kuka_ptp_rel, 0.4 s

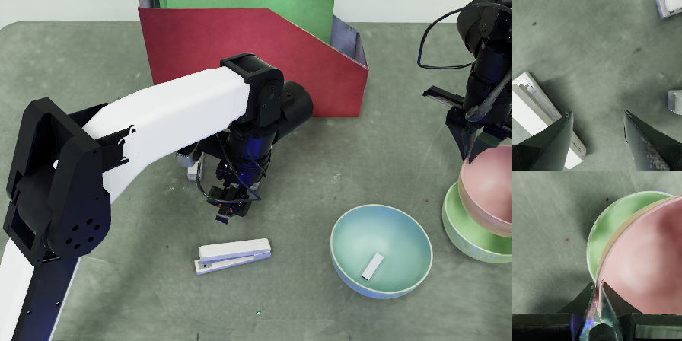R joints 2 109 105 -89 4 47, 347 -307 150, -8 -9 -99, -71 -70 12, 3. L joints -45 126 112 -81 -11 -116, 316 38 72, 4 20 -98, 95 -32 -3, 41. Camera -111 -6 691, 62 1 -78, 2 -100 0

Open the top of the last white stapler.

R: GRIP(0.0)
L: PTP_REL {A1 -2.02, A2 -2.19, A3 -4.45, A4 -2.92, A5 0.69, A6 -18.13}
L: GRIP(42.0)
